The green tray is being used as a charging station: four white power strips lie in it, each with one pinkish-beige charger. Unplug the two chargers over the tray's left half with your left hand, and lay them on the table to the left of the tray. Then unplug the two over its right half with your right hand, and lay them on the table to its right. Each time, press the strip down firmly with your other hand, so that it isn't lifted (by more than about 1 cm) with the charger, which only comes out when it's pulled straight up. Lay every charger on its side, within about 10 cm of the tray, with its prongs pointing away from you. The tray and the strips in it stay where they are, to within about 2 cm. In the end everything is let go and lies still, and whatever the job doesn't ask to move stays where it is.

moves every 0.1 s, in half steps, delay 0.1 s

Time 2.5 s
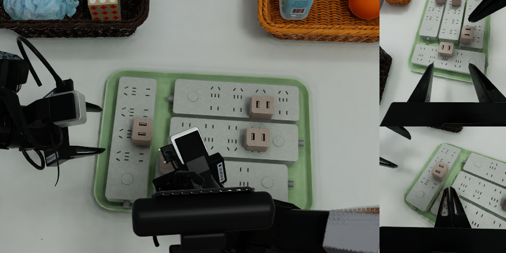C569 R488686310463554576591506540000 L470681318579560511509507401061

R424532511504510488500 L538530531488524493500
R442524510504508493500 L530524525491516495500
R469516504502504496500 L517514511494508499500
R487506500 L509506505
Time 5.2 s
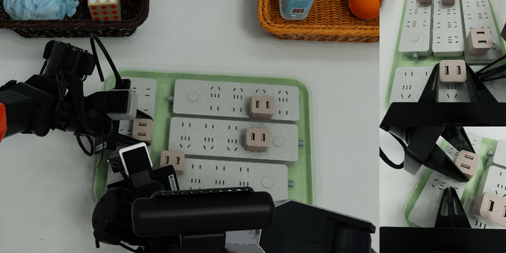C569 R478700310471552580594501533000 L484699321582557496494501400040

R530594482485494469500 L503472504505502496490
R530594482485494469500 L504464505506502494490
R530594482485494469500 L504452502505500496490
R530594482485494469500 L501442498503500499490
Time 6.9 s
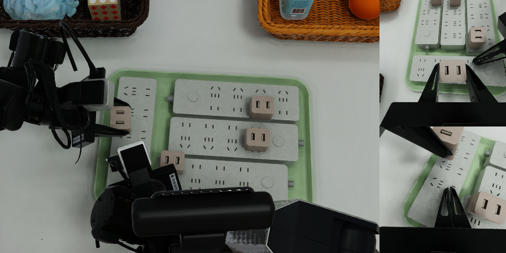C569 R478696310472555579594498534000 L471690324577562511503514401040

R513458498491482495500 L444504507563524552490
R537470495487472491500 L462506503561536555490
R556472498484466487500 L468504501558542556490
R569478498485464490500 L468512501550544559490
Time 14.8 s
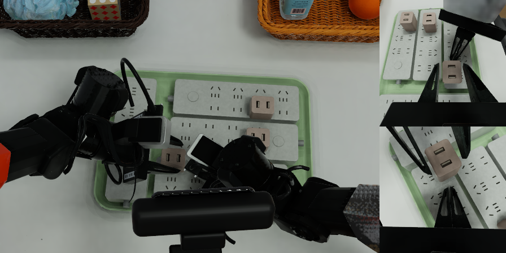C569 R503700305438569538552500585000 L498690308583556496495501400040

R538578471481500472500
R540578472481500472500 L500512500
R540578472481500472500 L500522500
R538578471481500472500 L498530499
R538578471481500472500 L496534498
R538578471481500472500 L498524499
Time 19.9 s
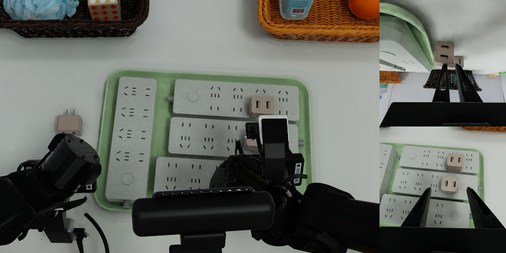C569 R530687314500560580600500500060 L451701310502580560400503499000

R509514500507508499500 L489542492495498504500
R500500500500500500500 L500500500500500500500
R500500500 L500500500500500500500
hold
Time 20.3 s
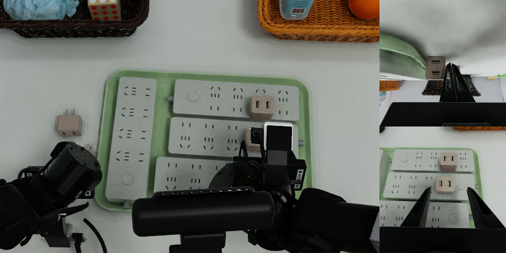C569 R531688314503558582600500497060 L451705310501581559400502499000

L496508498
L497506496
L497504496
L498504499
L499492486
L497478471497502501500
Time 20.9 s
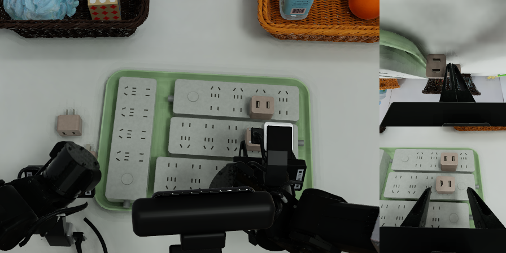C569 R531689314503558582600500497060 L450705308500582558400501498000

L510474473497506501530
L521476482500504500530
L530484486497504501540
L536490492496506503523
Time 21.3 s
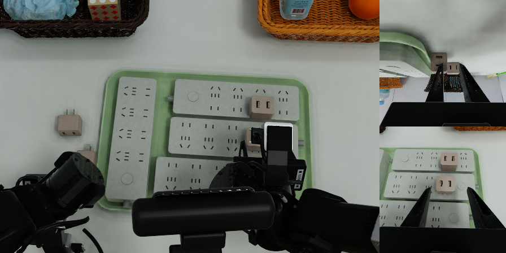C569 R531689314503558582600500497060 L453701304501583556400500501038

L528498506497504501511
L518506514
L506516526
L502524535
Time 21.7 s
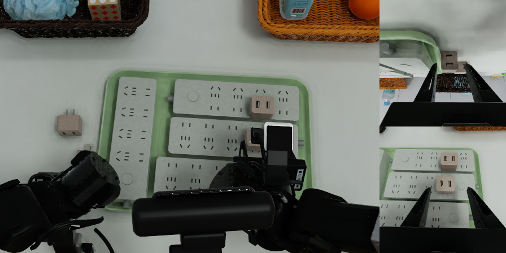C569 R531689314503558582600500497060 L457701306502583555400500503049

L497524530
L496522520
L497512510499500502460
L498506504499500502460
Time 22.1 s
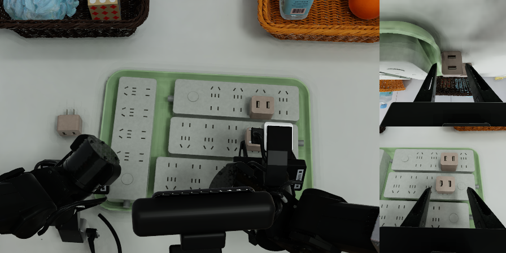C569 R531689314503558582600500497060 L457705311502583556400500503035

L498504499499500502465
L498502499500500500468
L498502499500500500468
L498502499499500502468
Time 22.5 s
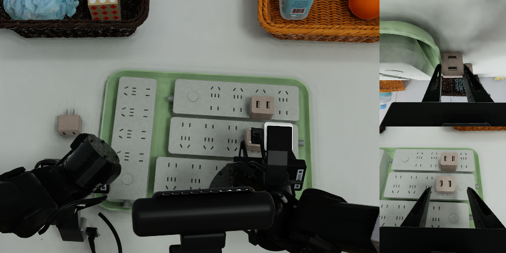C569 R531689314503558582600500497060 L457705311502583556400501503033

L496492498
L494482499
L496484500
L501488503
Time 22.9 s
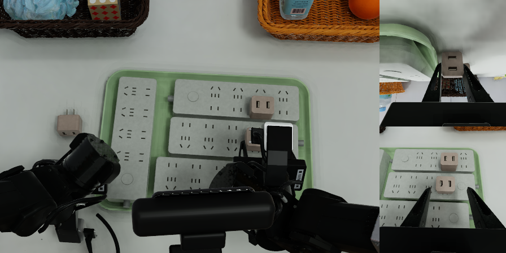C569 R531689314503558582600500497060 L455704310500584554400498503033

L503494504
L503496504
L502496501
L502496501
L502496501
hold
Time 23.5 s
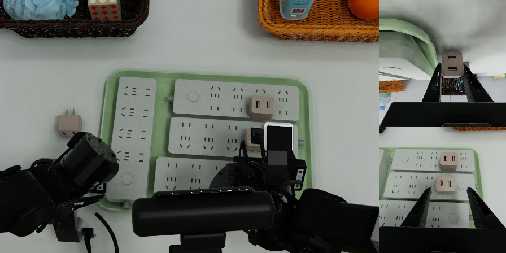C569 R531689314503558582600500497060 L456703311501584555400499503033

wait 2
L489498499
L477498497500498500490
L469502495500494500490
L470510493
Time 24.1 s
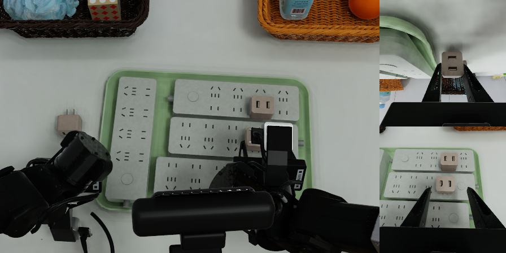C569 R531689314503558582600500497060 L453703310500583555400500501033

L480512494
L487514495
L495510497500498500520
L496508498500498500520
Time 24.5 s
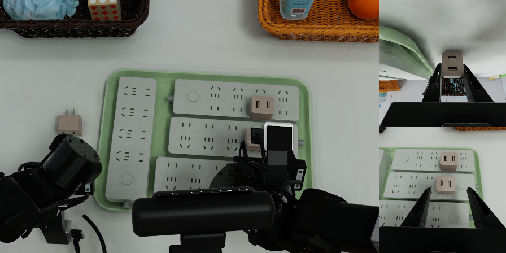C569 R531689314503558582600500497060 L450705310500583555400500501035

L498504499499500502516
L497504496
L497504496
L496504498
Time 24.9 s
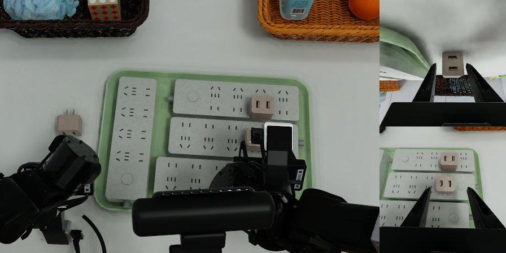C569 R531689314503558582600500497060 L450705310500583556400500500051

hold
L498474499
L500446500
L531422510503488477500
L556416514504476459500
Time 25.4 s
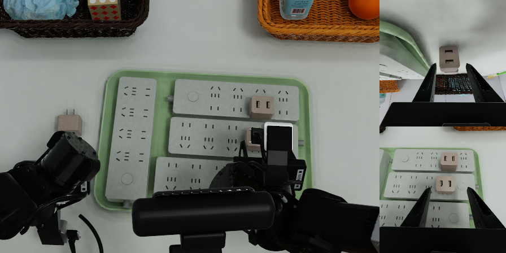C569 R531689314503558582600500497060 L451698310501584554400504495051

L585438518499460438500
L604460522494446422500
L602482521486442420490
L597496518481442422490
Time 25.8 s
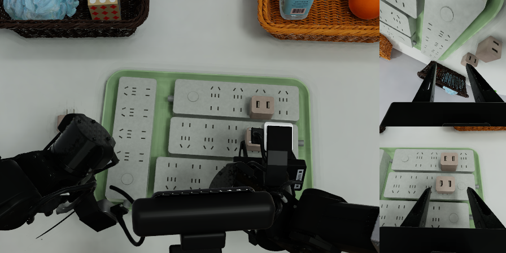C569 R531689314503558582600500497060 L469688313524580555424551458047

L593502518475444423484
L589506516471446423489
L589510516464446424484
L590514514458450426488
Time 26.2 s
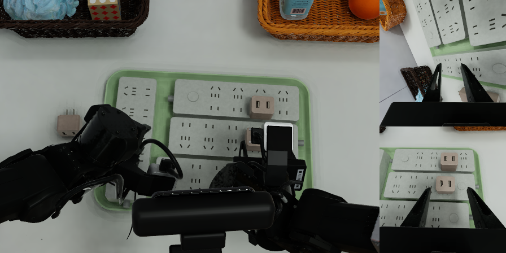C569 R531689314503558582600500497060 L487687317546571553488564424027

L592522515453452427483
L595526517448454427488
L592532515451466440484
L586534514457474450489
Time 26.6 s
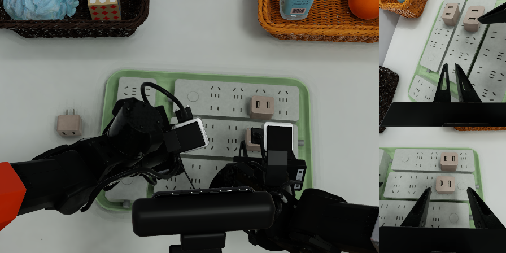C569 R531689314503558582600500497060 L506690320564560547542525412002

L569530512469482465500
L554528509478490477500
L532518504488496489500
L512508502
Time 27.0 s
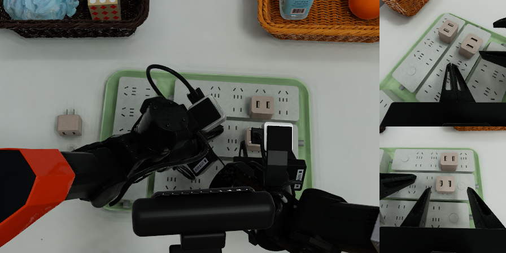C569 R531689314503558582600500497060 L516695322571555544553500415000

L503502499
L503496499
hold
L503496499
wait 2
R496516512501502498500 L498514504
R492532523 L496528507
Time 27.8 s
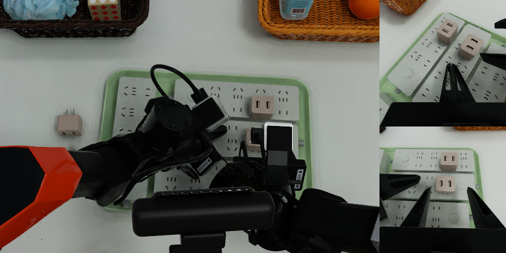C569 R531689314502557582600501497060 L517695322571555544552500415000

R497544528499504497500 L494540506500500500500
R499548527 L494548503
R502538522 L487560495493500510500
R503532515 L480572487489500517500
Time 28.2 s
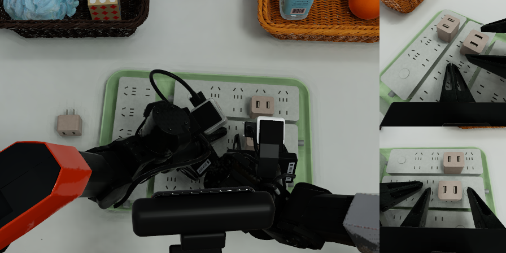C569 R529696320503557582600501495060 L517700322572554543552499415000

R504518509 L469590477482500525500
R503512504 L454624462474500536500
R502506501501500498460 L456620463475500534500
R502504501501500498460 L455616465475500534500
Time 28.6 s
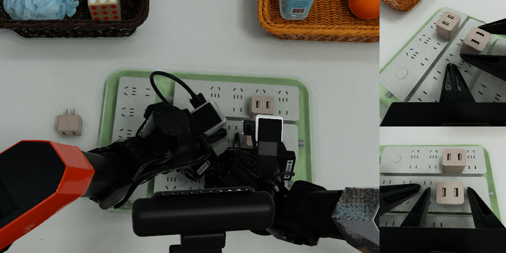C569 R530698321503557582600501495046 L517700322573553544552499414000

R502504501499500497460 L454616467475500534500
R500504500498500499462 L455618465475500534500
R500504500498500499462 L455616465475502534500
R500504500498500499462 L455616465475502534500
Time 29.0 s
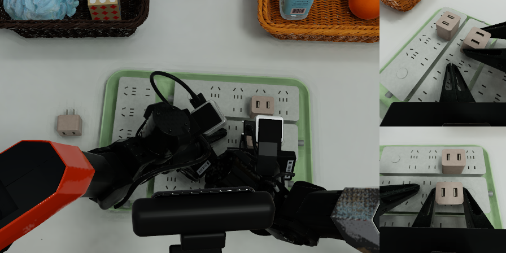C569 R530698321504556583600500495040 L517700322573553544552499414000

R499496502502500501490 L455618465475500534500
R498486504503502504490 L455616465475500534500
R494474506504502505490 L456616463475500534500
R494464508508502506490 L455616465475500534500
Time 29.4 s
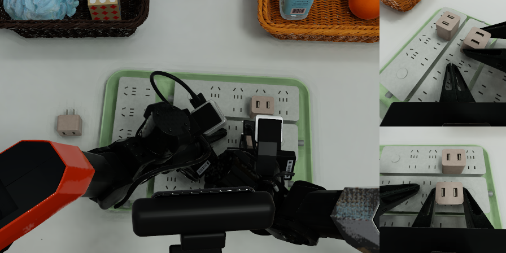C569 R530698321505557582600499495040 L517700322573553544552499414000

R495454504504500505490 L455618465475500534500
R499442502503500504490 L455618465475500534500
R500444504506502506490 L455618465475500534500
R497454505511502506490 L454616467475500534500
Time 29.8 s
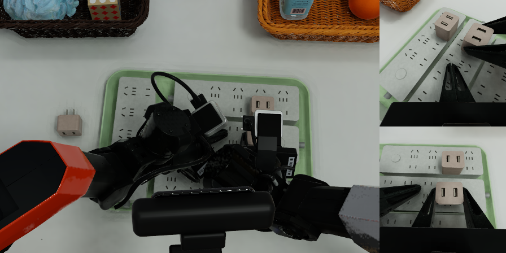C569 R530692321504558581600500495040 L517700322573553543551499414000

R499484502 L454616467475500534500
R502492501 L454616467475500534500
R500492500 L454616467475500534500
R500492500 L454616467475500534500
R500494500 L454618467475500534500
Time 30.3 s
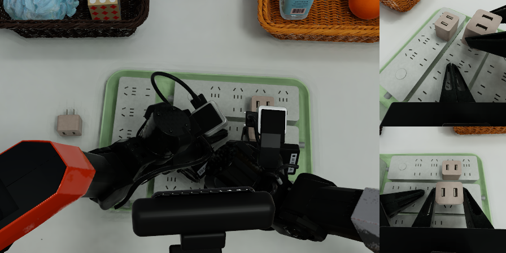C569 R530691321505557582600500495040 L517700322573553543551499414000

R500494500 L454618467475500534500
R500496500 L454616467475500534500
R498496499 L454616467475500534500
L454618467475500534500
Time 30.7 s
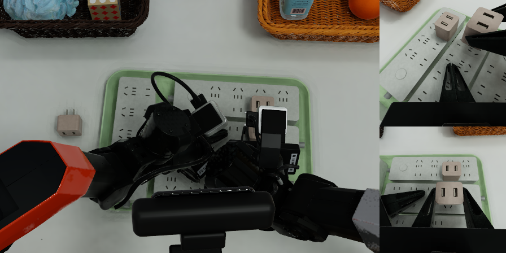C569 R530690321504556583600500495040 L517700322573553543551499414000

L454616467475500534500
L454616467475500534500
L454618467475500534500
R526492507499504497490 L475540487489498517500
R551486511498508495490 L497464505503498499500
R563488513490486463490 L495448504
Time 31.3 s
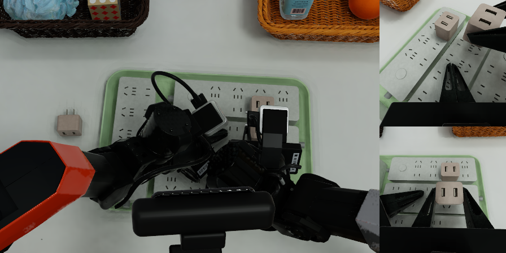C569 R534688322507556583600498493040 L516700321572555543552499414000

R562494511480460431490 L499432506
R555500511476450426490 L502440508501498498500
R549502510475448428490 L503460511499496502500
R545504508476446430490 L509472521496496507500
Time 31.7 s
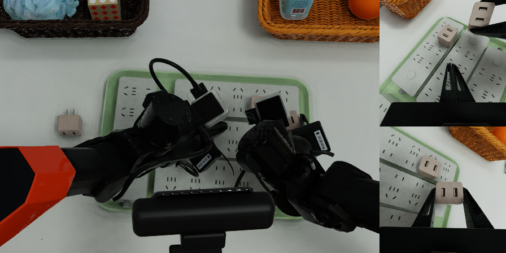C569 R545688324511564577579448532040 L517690323571555543552500415000

R541504508477442433490 L514476528494496511500
R540504510478440436490 L521484536494494511500
R539508507478440436490 L522498539493492510500
R540510506478438436490 L522514539492494511500
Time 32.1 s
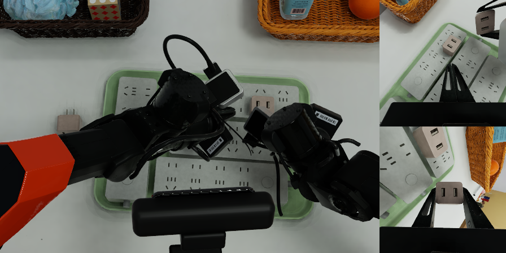C569 R552689326510570571522429567040 L521686328566562543555499416000

R540514506477434438490 L520524538493494512500
R540514506479434441490 L516530534494494511500
R540516506479432441490 L512532524493496510500
R539520507480430444490 L507528517495496509500
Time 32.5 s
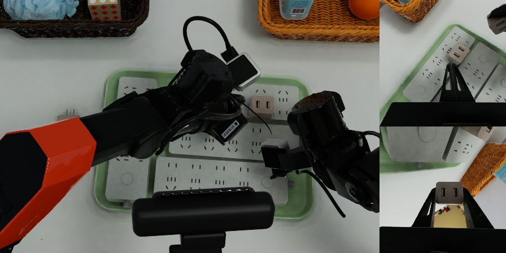C569 R559691327509576564451447570040 L524690333560568541557499418000

R539522507482430445490 L504522514496496507500
R540528506484430446490 L501516507
R540534506483428448490 L500508504
R537544506484440458490 L496506503
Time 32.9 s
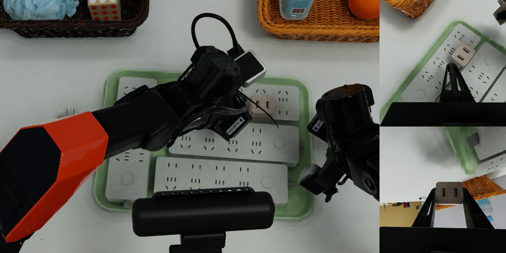C569 R566696329507580560406485531040 L525692335558570541558499419000

R534552504488452467490 L496502503
R522554501492476482490 L496504503
R515550497495500497490 L498502504
R506536497
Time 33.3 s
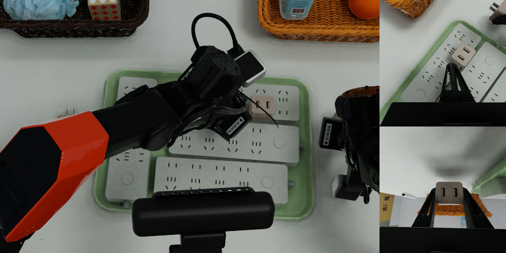C569 R570704330507581559401501511040 L525692335558570541558499419000

R505524496
R503514499497502501521
R502510501497500501521
R501508498500500500518
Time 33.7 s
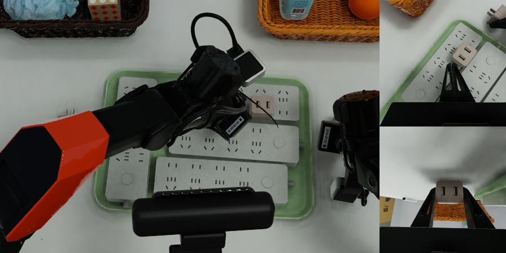C569 R571706330507581558401501512057 L525693335558571541559500419000

R501506498
R502508496
R501506498
R501506498
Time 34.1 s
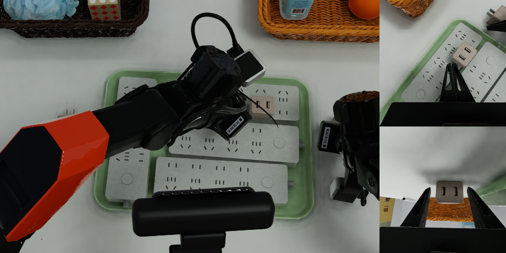C569 R571707330507581558401500512060 L525693335558571541559500419000

R501504498
hold
hold
hold
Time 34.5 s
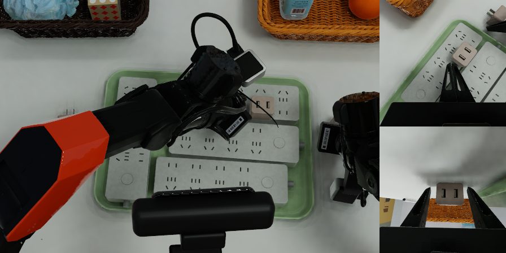C569 R571707330507581558401500512060 L525693335558571541559500419000

R500472500
R500444500
R489420508497514523500
R479414509491530547500
R467424512481542565500
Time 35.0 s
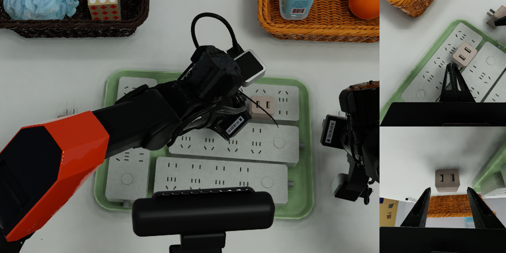C569 R569697329500586551404486523060 L525693335558571541559500419000

R455436512474548574500
R451454515465550574500
R450472514460550571500
R448484513452548569500
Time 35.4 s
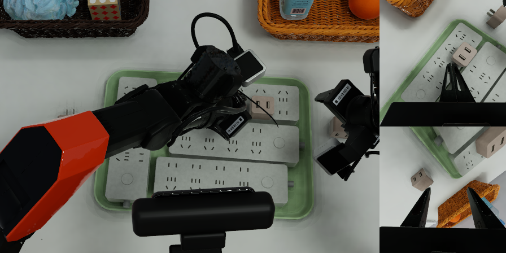C569 R558687330466587535439451562060 L525693335558571541559500419000

R446488512446546567500
R447496515441544564495
R443502513438540562495
R449510511440532552495
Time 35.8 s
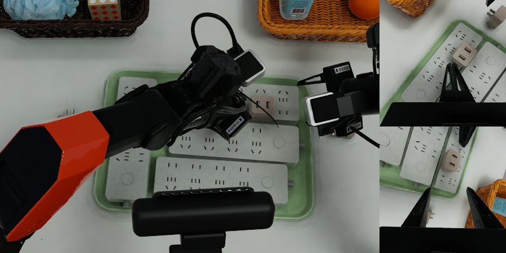C569 R546685332434573517487467594056 L525693335558571541559500419000

R451516510446522542500
R460518511459514530500
R468520508470508522500
R480512503485502510500
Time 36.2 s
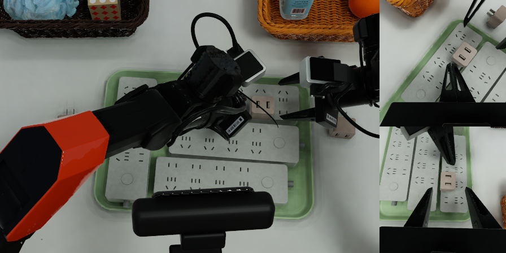C569 R538688334419558506505497600054 L525693335558571541559500419000

R493506501
hold
hold
R496498498
R496498498
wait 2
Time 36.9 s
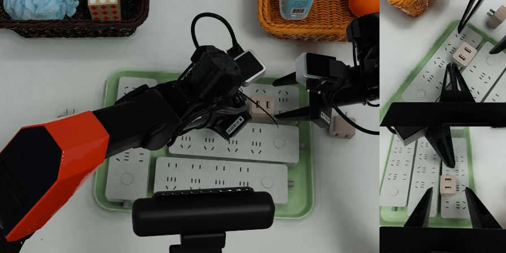C569 R537689334419558504504499600054 L525693335558571541559500419000

hold
R488514501 L498520499
R479530500500502500500 L497538501
R474540498 L495548497
R477546497 L496548498
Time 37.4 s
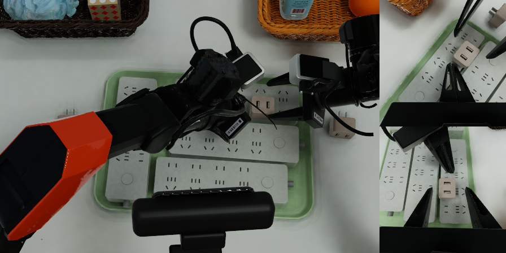C569 R534692334418557505505498600054 L524698335558570542559500419000

R481538497 L492550494494502506500
R488532498 L486560488492502511500
R494520499 L476580478485502519500
R496512498 L464610465479502527500
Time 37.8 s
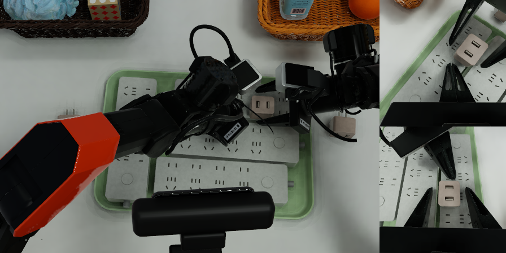C569 R531697334418557505505498600054 L525701336558570542559499419000

R498506499498500499460 L466608466479502527500
R500504500498500499460 L466604466479502527500
R500504500498502499462 L466604466479502527500
R501506498498502499468 L466604466479502527500
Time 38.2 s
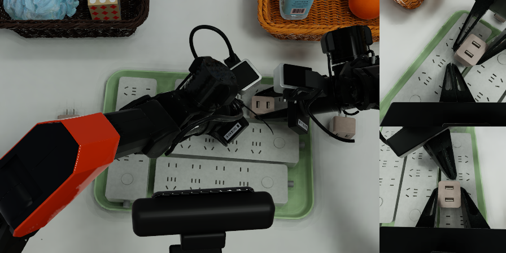C569 R530698334418557505505499600033 L525701336558570542559500419000

R501504498500500500468 L466604466479502527500
R501504498500500500468 L466604466479502527500
R500494500 L466604466479502527500
R497486501503500504490 L466604466479502527500
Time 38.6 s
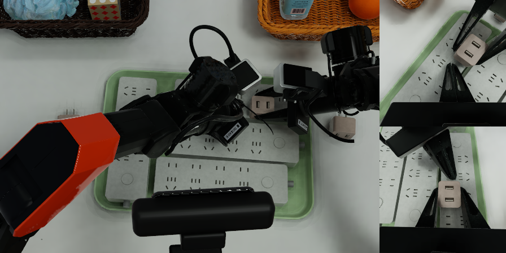C569 R530698334418557505505499600033 L525701336558570542559500419000

R496474503504498505490 L466604466479502527500
R495466504506498506490 L466604466479502527500
R497454501503500504490 L466604466479502527500
R500444500502500501490 L466604466479502527500
R500454500 L466604466479502527500
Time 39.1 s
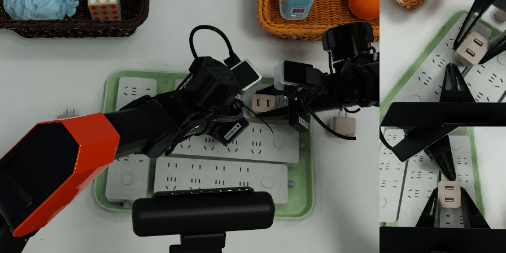C569 R530693334418558504505500600033 L525701336558570542559500419000

R499478502 L466604466479502527500
R499490502 L466604466479502527500
R499494502 L466604466479502527500
R499494502 L466604466479502527500
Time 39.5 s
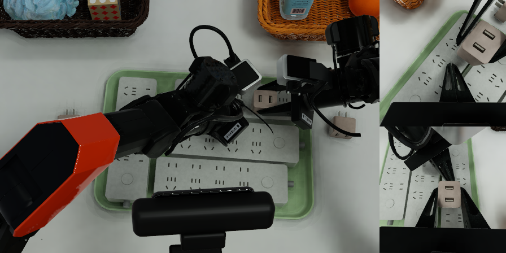C569 R530691334418557505505499600033 L525701336558570542559500419000

R499494502 L465604468479502527500
R499494502 L466604466479502527500
R499494502 L466604466479502527500
R500496500 L466604466479502527500
L466604466479502527500
L466604466479502527500
L466604466479502527500
